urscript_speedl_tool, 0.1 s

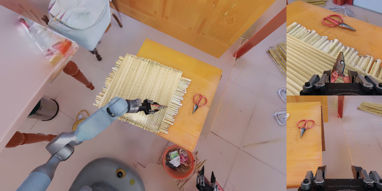R 331 804 -179, 41 62 67, 85 0 -52, 50. L 97 894 169, 77 63 10, 14 -1 -99, 34. Camera 958, 0 96 27, 100 0 0

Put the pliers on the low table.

speedl(in_tool([0.000, 0.000, 0.000, 0.00, 0.00, 0.00]), a=5) # right
rq_move(133) # right
speedl(in_tool([0.068, 0.109, 0.086, 0.06, 0.03, 0.00]), a=5) # left
rq_move(255) # left
